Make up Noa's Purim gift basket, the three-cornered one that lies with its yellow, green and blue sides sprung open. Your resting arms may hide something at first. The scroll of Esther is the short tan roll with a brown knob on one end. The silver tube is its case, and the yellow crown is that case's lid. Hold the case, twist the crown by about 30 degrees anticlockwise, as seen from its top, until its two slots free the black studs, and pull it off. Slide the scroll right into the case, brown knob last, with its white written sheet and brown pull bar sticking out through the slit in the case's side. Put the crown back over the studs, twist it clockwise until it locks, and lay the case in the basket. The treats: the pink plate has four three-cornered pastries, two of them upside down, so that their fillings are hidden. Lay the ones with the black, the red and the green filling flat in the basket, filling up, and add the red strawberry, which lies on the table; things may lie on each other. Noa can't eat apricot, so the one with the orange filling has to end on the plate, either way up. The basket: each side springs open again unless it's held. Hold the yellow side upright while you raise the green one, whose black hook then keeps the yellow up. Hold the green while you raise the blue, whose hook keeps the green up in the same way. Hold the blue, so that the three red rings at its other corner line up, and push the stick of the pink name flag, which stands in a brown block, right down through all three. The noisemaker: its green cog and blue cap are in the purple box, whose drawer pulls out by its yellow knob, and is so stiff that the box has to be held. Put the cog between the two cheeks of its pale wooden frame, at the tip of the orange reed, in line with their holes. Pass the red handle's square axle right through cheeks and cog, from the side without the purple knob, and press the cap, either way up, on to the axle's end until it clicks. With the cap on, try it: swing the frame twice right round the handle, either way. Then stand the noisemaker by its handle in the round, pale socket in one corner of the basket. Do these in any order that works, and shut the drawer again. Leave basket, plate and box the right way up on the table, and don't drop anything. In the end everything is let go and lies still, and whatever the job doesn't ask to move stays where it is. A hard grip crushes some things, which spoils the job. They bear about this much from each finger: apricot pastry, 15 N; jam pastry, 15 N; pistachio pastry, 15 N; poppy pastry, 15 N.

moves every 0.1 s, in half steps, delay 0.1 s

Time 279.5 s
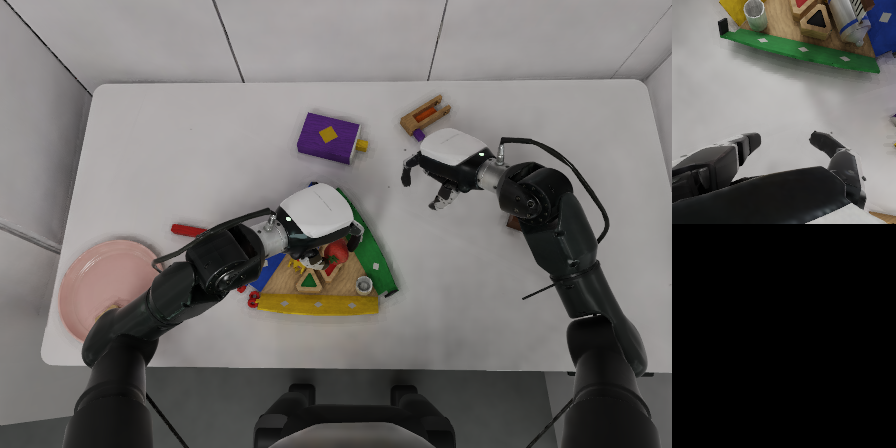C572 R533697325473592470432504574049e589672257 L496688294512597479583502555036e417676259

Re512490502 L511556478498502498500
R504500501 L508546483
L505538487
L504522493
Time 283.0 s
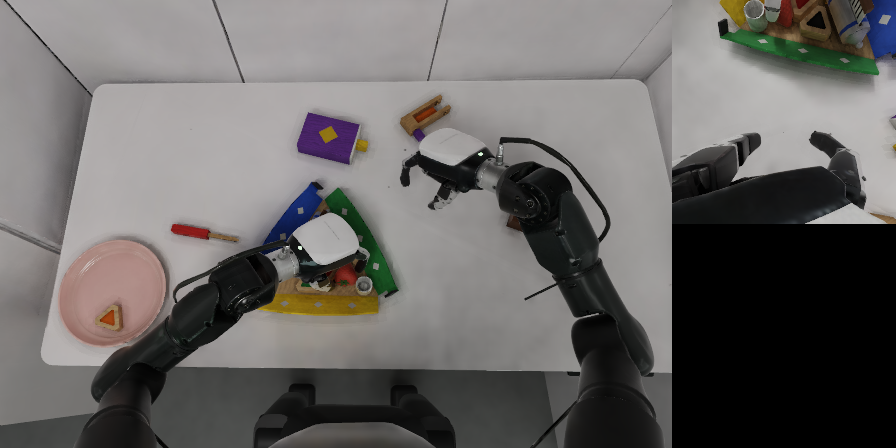C572 R532697325473592472432502573049e590671257 L498706289513597477585501553045e418685247

R451508471527474506494 L500424490504496482494
R447512468525474505500 L499460475506494471495
R451512471525476505494 L492502451499492465493
R451510471525476505495e511502488 L488520442495490466494
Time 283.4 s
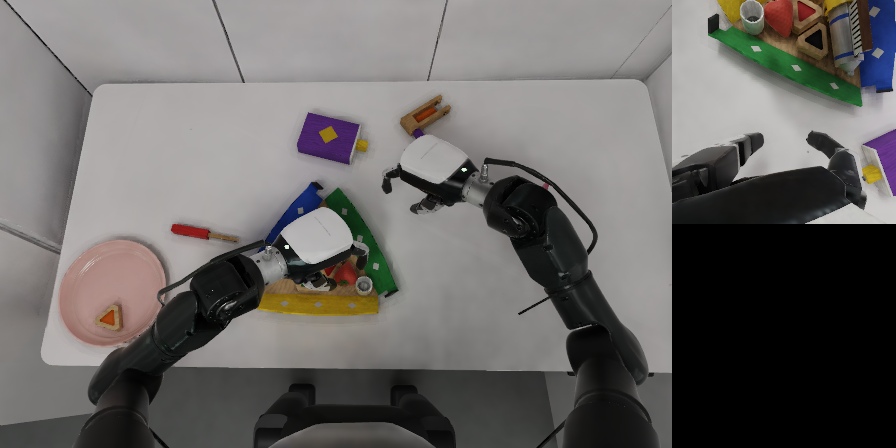C572 R523697322473595486421486560042e590674254 L499693287528594480582487556040e416685244

R453510472525476507495e516494493 L487524444493490466493
R459516471524476503500 L487524446492490468495
R464514476524478501495 L487538456492490478500e494518401
R464510478524478503500e507492506 L485548466490492488500e498512422
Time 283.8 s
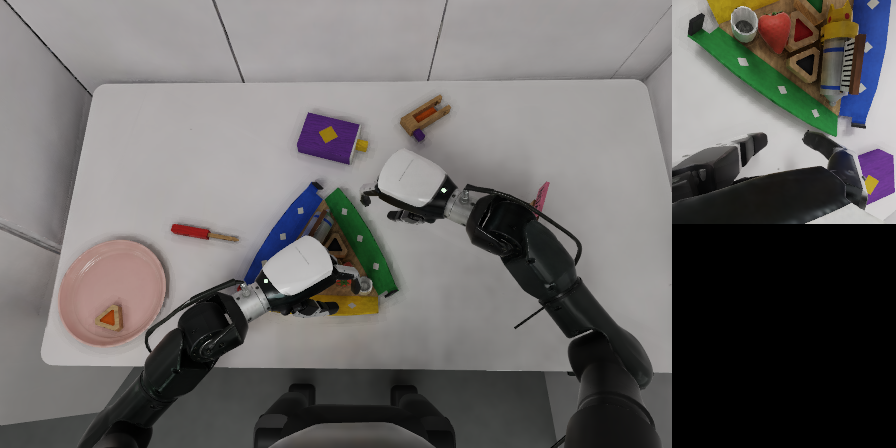C572 R514697318470595500414473542034e591674253 L498696278550584481573470561031e413691224

R470520479514482503500e512486511 L493546476493496492500
R483538482507486495500 L499538484498498491500
R493540492505492495500 L504532489499500494500
R491534494504494501500e505492507 L504532493
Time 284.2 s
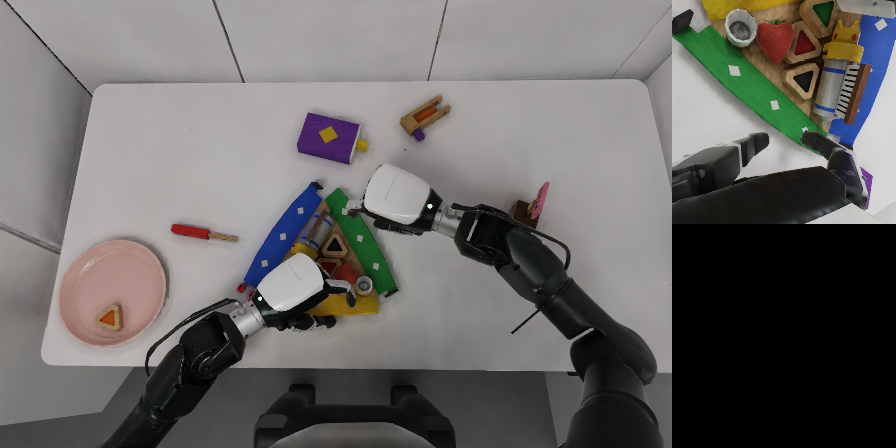C572 R509701314468595507410468530031e591673253 L497703274556581481569467564031e412692214

R491530496e508488510 L503524496e489494502
R495534497502498498500 L505520497500502498500e484492507
R502528502 L501514494
R500522500e506486511 L498508500
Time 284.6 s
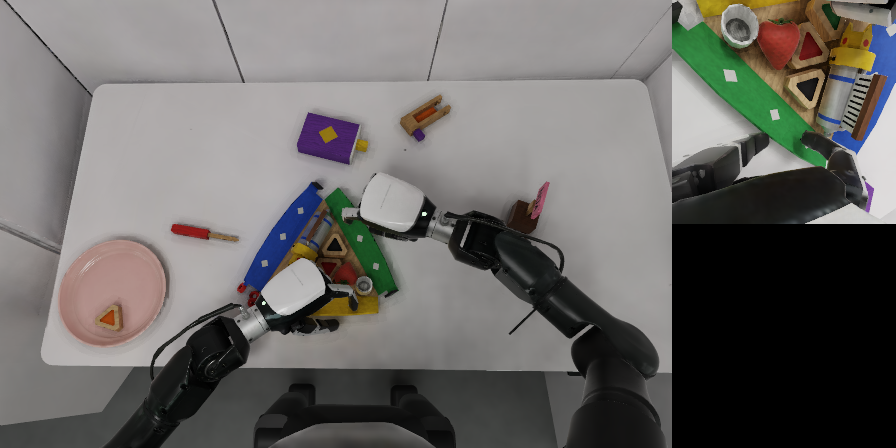C572 R507706314467594508410466527031e592672255 L498707273558579480569466564031e412692213

R498514498e508484512
R499512494 Le488494508
R499506496 Le488494508
hold
